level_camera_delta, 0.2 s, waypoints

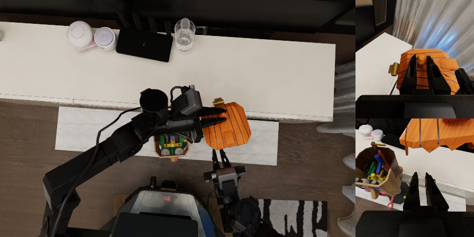R 106 608 -63, -18 34 92, 98 -1 19, 11. L 109 544 34, 99 12 12, 16 -37 -92, 18. Camera 870, -1 100 5, 100 1 0

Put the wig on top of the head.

R500500500500500500499 L461487504488506500482
